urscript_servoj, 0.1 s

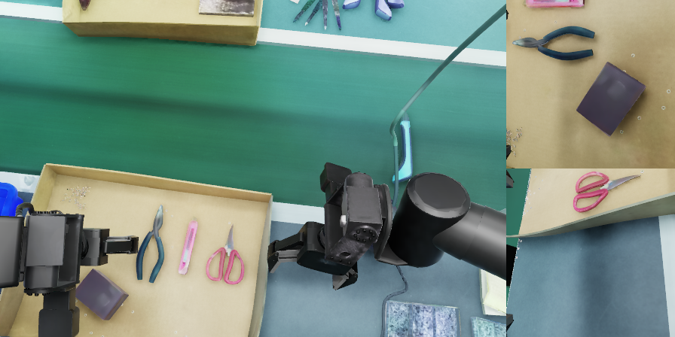R joints -55 -45 84 -108 -167 28 -72, 237 -59 118, -40 27 -88, -11 -96 -25, 106. L joints -33 86 -67 -134 -58 -21 -58, 260 286 118, 24 2 -97, -8 100 0, 106. Camera 155 11 860, 34 4 -94, 11 -99 0
servoj([-0.9553, -0.7826, 1.4743, -1.8860, -2.9133, 0.4829, -1.2563]) # right
rq_move(1) # right
servoj([-0.5806, 1.5009, -1.1773, -2.3455, -1.0118, -0.3725, -1.0171]) # left
rq_move(0) # left

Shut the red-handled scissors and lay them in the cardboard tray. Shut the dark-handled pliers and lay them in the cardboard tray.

halt
